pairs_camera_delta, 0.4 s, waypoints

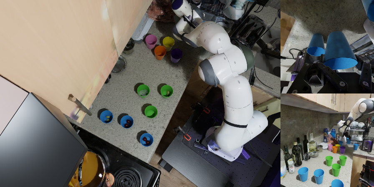R 388 -427 1451, 57 12 81, -18 -95 26, 78. Camera 1424, 0 -28 -96

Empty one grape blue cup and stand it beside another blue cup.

position x=-9 y=+6 z=+61 rotation rx=-0.6 ry=-0.6 rz=-1.7 grip=-40
